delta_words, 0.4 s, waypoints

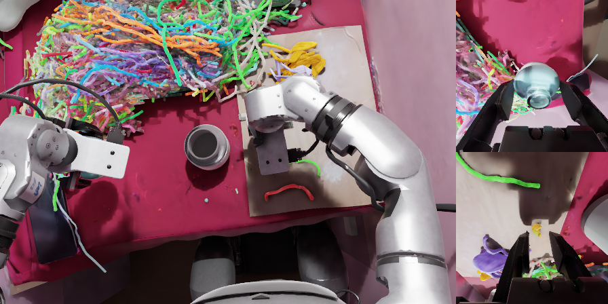R 2 685 134, -2 100 3, -99 -1 -17, 29. L -282 585 68, -1 100 -1, -19 -1 -98, 68. Camera 718, -10 99 13, 100 10 0

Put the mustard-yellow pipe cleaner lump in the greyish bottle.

R right 3 down 14 away 1 tipright 1 close 1 L right 0 tipaway 0 close 13
